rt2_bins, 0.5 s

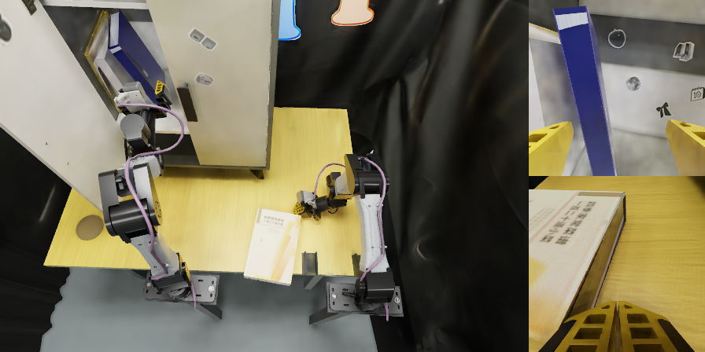R 331 -83 18, -12 87 -48, 99 11 -5, 1. L 498 395 474, 97 15 19, 12 -98 15, 78. Camera -130 30 1160, 47 1 -88, 6 -100 2

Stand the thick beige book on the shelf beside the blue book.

0 89 123 129 128 128 128 247 85 112 106 142 165 84 59
